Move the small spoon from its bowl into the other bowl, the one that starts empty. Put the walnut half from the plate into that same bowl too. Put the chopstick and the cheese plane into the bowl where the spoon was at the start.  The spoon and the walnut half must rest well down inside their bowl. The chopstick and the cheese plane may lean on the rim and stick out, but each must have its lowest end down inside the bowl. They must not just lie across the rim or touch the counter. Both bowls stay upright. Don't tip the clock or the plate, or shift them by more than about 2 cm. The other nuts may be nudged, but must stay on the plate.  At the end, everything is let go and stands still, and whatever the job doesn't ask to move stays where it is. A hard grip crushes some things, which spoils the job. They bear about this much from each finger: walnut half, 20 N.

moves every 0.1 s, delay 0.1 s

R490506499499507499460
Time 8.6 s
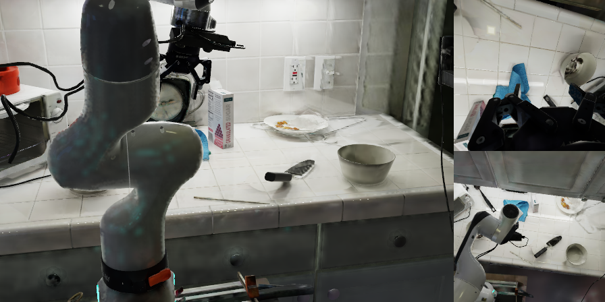C521 R470590565479598500408480465088e470503448

R479513498498515498460
R469519497498522497460
R462522496499525496460
R461522495499527496461
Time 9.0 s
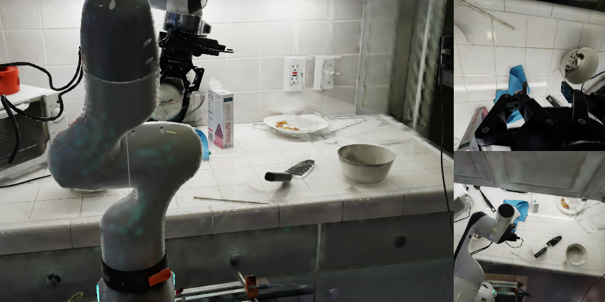C521 R465593564481598499404482478061e469503448

R462521493499528496472
R464520493499529496481
R465520493500529497491
R465520493500529497500
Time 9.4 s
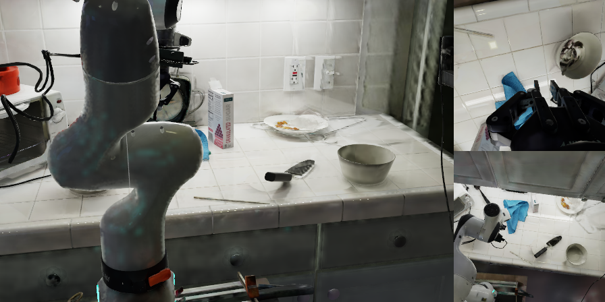C521 R453601563487599501401487504027e466503448

R466521493499530497500
R466521493499530497500
R466521495499530496500
R466523496499529496500
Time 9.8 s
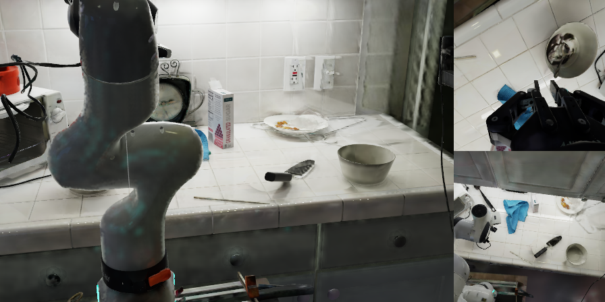C521 R441607561491600502406491532027e463502448

R465524497498529496500
R467524498498528497500
R471522500498525498500
R476519501498521498500
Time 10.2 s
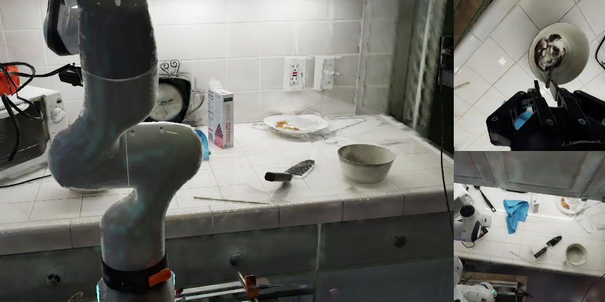C521 R429614559497600502419497558027e460502450

R485513503499515499500
R488510503499513500500
R490508504499511500500
R489507504500511500500
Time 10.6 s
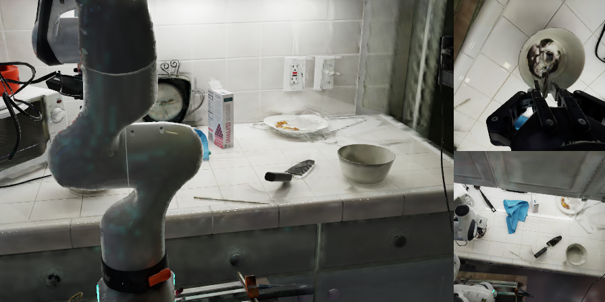C521 R425617558499600501427499568027e458502453

R488507504500510500500
R488506504500509500500
R489506504499508500500
R490506504499508500500
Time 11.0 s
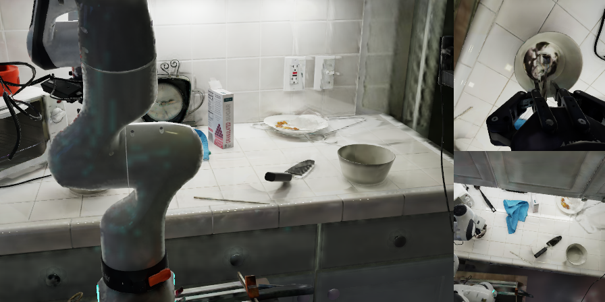C521 R422619557500600501432500573027e457502454

R491505505499507500500
R493503506500506500500
R495502507500504500500
R497501507
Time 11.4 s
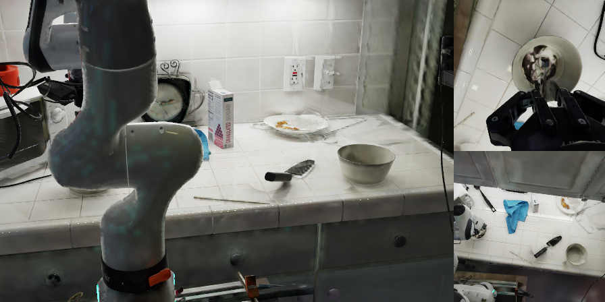C521 R421620557501600500435501576027e456502456

R498500507
R498500507
R498500506
R498500505
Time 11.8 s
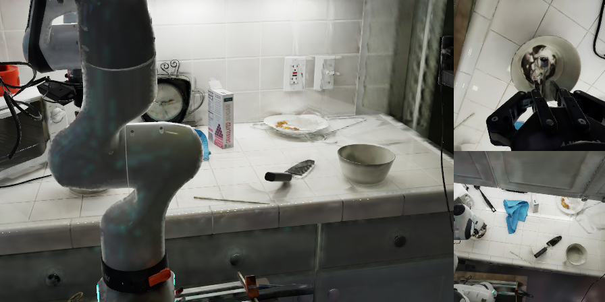C521 R420620557501600500436500577027e456502456

R498501504
R499501502
hold
hold
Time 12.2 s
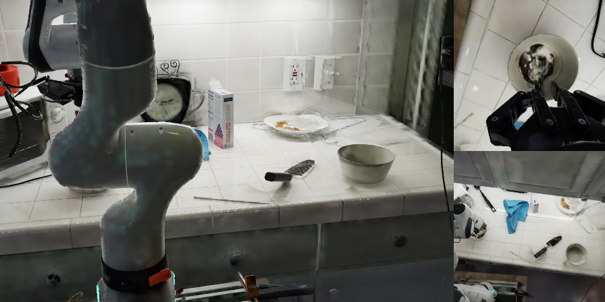C521 R420620559501600500437501578027e455502457

hold
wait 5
R502509502
R503518504500501500500
R504522504
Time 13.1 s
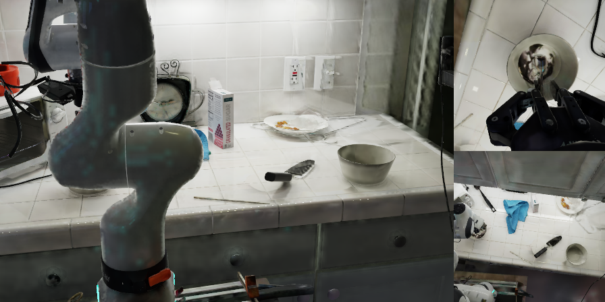C521 R420621559500600500437500578027e455502459

R506526503499502500500
R506524503
R505521503
R505518502
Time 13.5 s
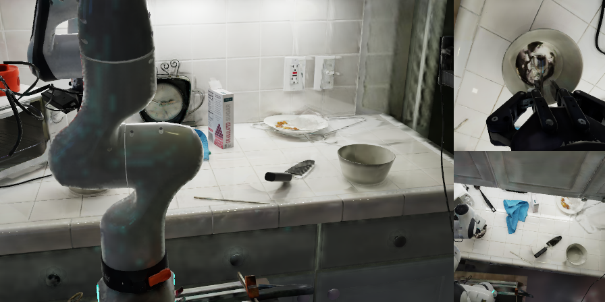C521 R421626561499600500438500579027e455502463

R504514501500501499500
R504513500
R504513499
R505513499
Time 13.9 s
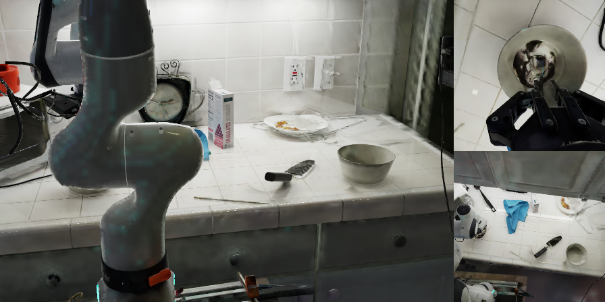C521 R421630561499600499439500580027e454502466

R505513499
R505510499
R505507499
R505505499501500498473
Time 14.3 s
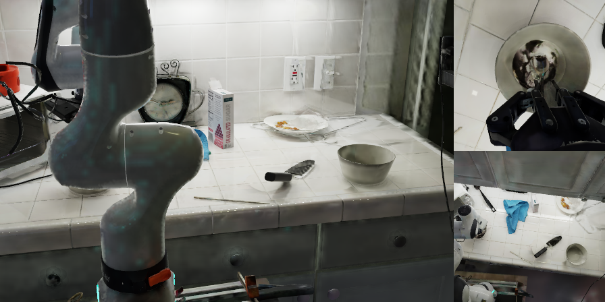C521 R421632561499600499440500580027e454502468

R505504499501500498473
R505504498500499498476
R503503498500499499486
R503502499500500499492
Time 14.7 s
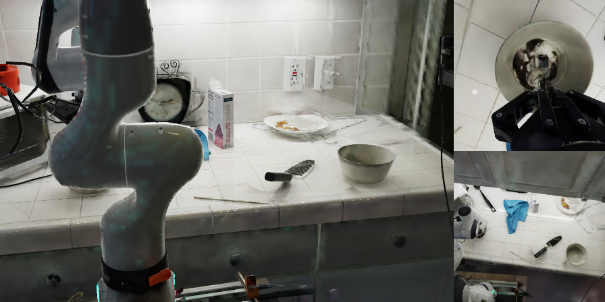C521 R421633561500600500440500580008e454502468

R502502499500500499492
R502502499500500499492
R502502499
R502502499
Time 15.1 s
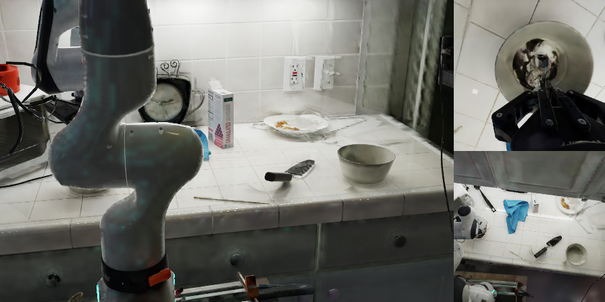C521 R421633561500600500440500580008e454502468

R502502499
R503502499
R503502499
R502502499
R502502498
R503502499
R503502498
R502502498
R502502498
R502502498
R501494499
R500487500
R500469500
R500452500
R513438499
R526431498
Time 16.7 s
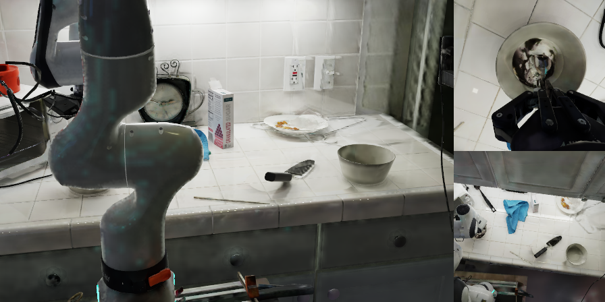C521 R421628562501600500440500580008e454502465

R540447497
R548465496
R551482495
R539492493498497501492
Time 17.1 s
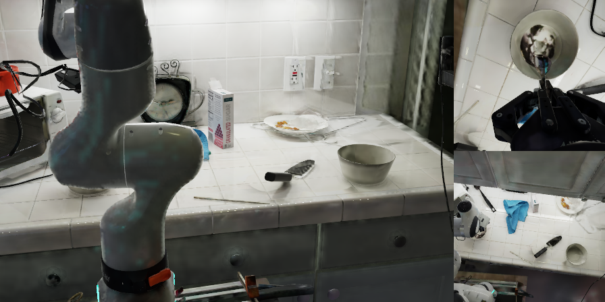C521 R432614564501600502441499581008e456502455

R538496492498497501492
R539495492498497501492
R545494493499497501492
R537493493499497501492
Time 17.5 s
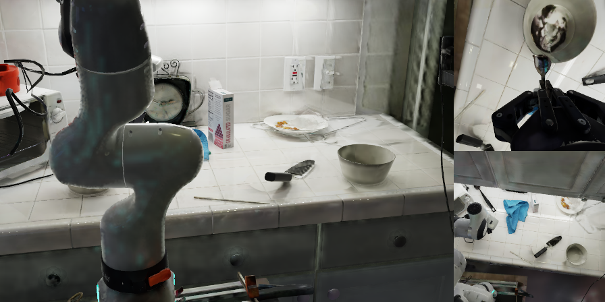C521 R444614564501600501441500581008e458502454

R538492493499497501492
R539492493499497501492
R544493493499496501492
R535493492499497501492
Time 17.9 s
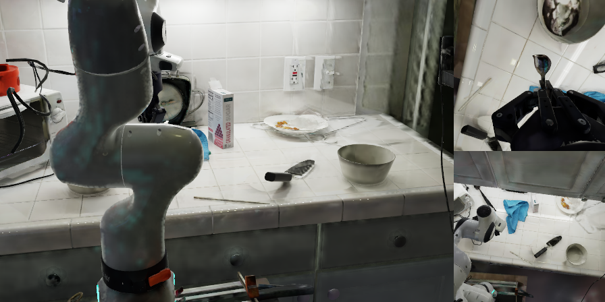C521 R456614565501600501441500581008e459502453

R536493492499497501492
R538493493499497501492
R543493493499497502492
R535493494499497502492
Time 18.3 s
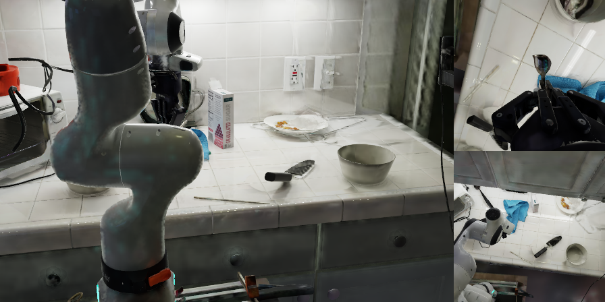C521 R468614564502600501441500581008e460502453

R536493495499497502492
R538493497499496501492
R543492499499496501492
R535493500499497501492
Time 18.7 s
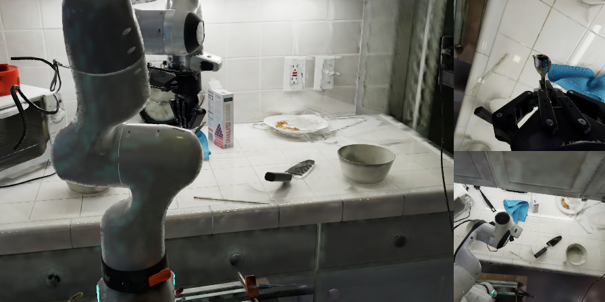C521 R479614563502600501440500580008e461502453

R537494502499497502492
R539496503498497502492
R545496503498497501492
R537497503498497501492
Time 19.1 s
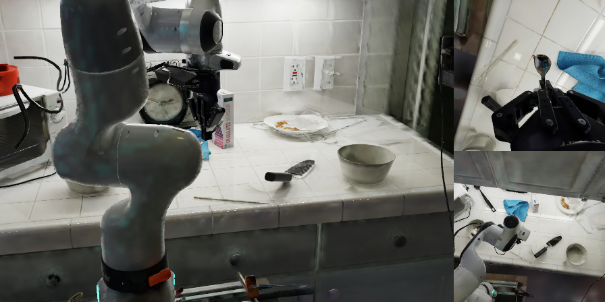C521 R491613563501600502440499580008e462502454

R539497504498497501492
R541497504498497501492
R546496504498497501492
R538496504498497501492
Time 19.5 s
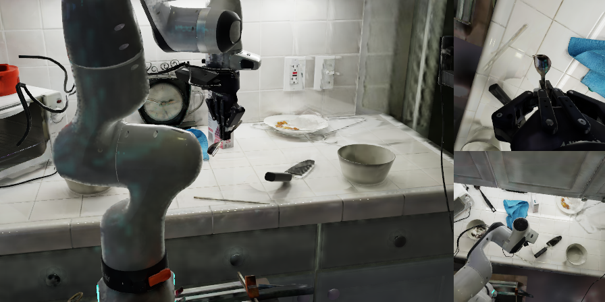C521 R502613563502600502440500580008e464502458

R540497504498497502492
R541497504498497502492
R546497504498497502492
R537497504498497502492
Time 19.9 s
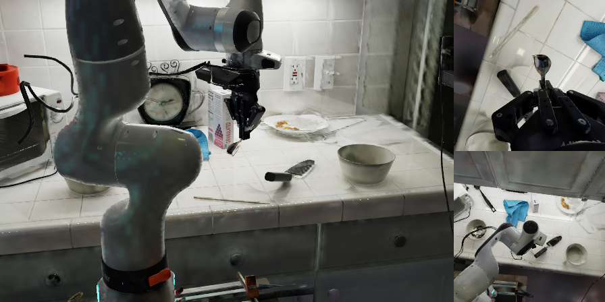C521 R515613563502600502440500580008e466502462

R538497504498497502492
R539496505498497502492
R544496505498497503492
R535496505499498503492
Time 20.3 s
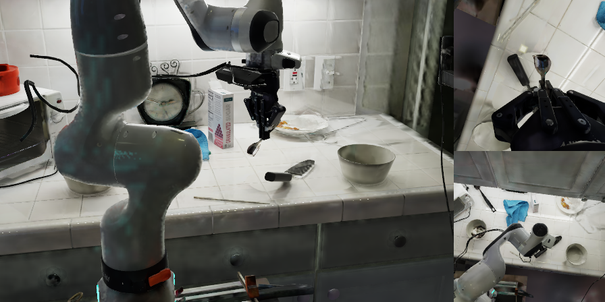C521 R527613563503600501439501579008e468502467

R536496505499498504492
R538496506499497504492
R543496506499497504492
R535496505499498504492
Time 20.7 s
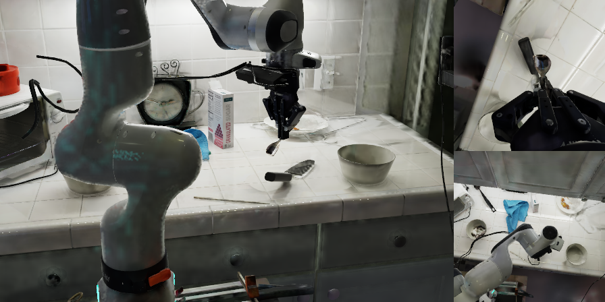C521 R539613563503600501439501579008e471503473

R536497506499498503492
R538496507499497503492
R543496507499497503492
R535495506499497504492
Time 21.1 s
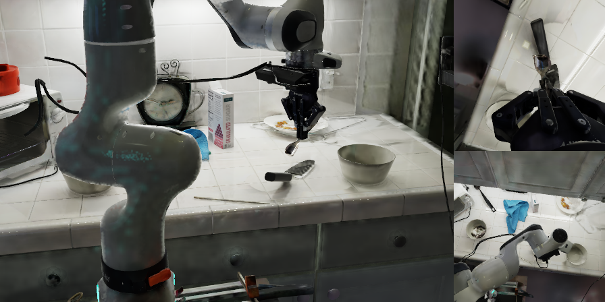C521 R550613563503600501438501579008e474505479

R538496506499498504492
R540496508499498503492
R545495508499497503492
R536495508499497503492
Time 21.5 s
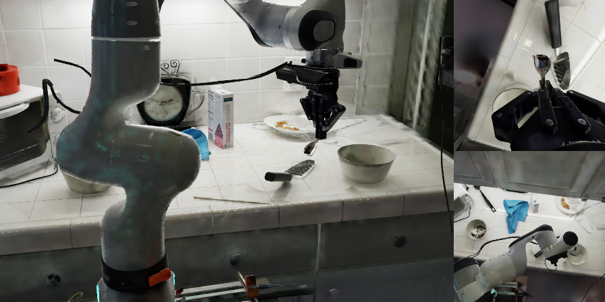C521 R562613563503600500438501579008e478508485

R537495508500497503492
R540495509500497503492
R543494509500497503492
R537494508500497503492
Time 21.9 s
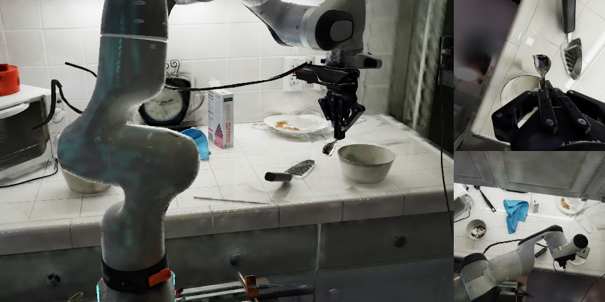C521 R575614563503600500438502579008e483512492

R533495509500497503492
R528495510500497503492
R525493510500497503492
R522493509501497503492
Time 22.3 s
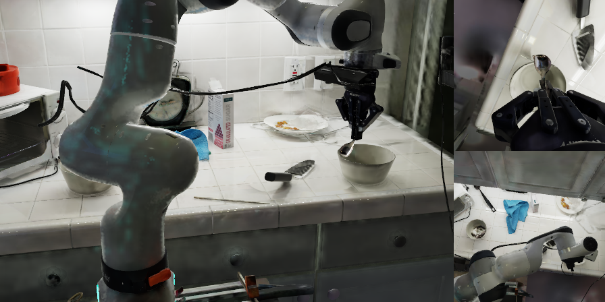C521 R584614563502600499438502578008e488516497

R518492509501497502492
R514492508501497502492
R511492508501497502492
R509492508501497503492
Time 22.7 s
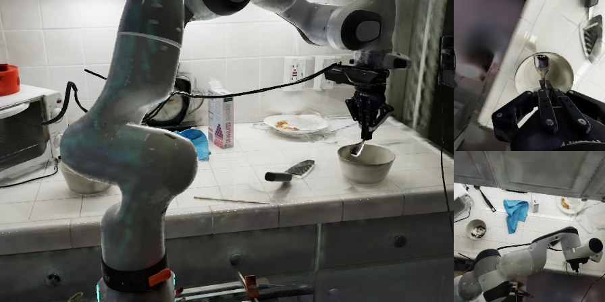C521 R589614564503600499438502578008e491519500

R509492508501497503492
R509492508501497503492
R507492508501497503492
R504492508501497503492
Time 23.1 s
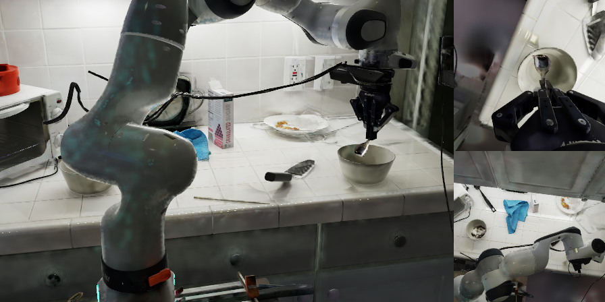C521 R592614564502600499438502578008e493521501

R501492508501497502492
R499492508501497502492
R498491507502497502492
R498491507502497502492
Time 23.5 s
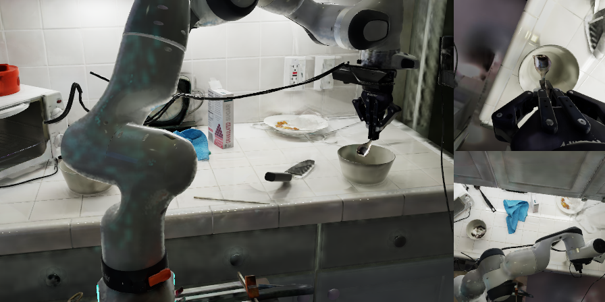C521 R593614564502600499438502578008e494522502

R498492506501498502492
R500495503
R500498502
hold
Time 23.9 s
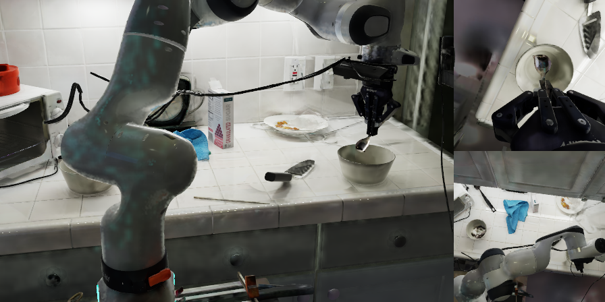C521 R593612566500600500436500577008e494522502

hold
hold
hold
hold
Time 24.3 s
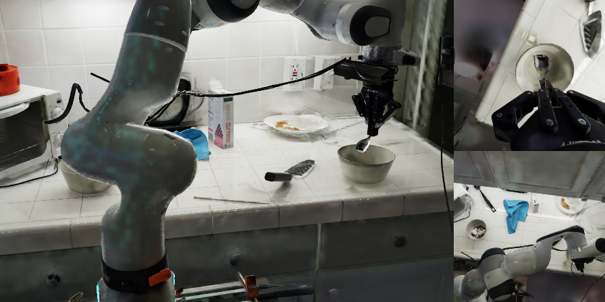C521 R593613566500600500436500577008e494523502

hold
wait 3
R501512500
R503524501
R505536502
